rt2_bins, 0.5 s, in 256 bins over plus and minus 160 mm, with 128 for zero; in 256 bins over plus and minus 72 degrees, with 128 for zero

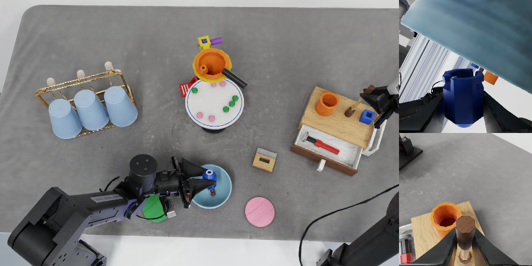R 430 -394 177, 56 59 -58, 72 -69 0, 13. L 225 5 96, 17 -95 -26, 83 28 -48, 34. Camera -2 2 976, 37 3 -93, 2 -100 -2

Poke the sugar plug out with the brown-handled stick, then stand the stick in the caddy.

0 128 128 117 128 128 128 255 128 128 128 128 128 128 255
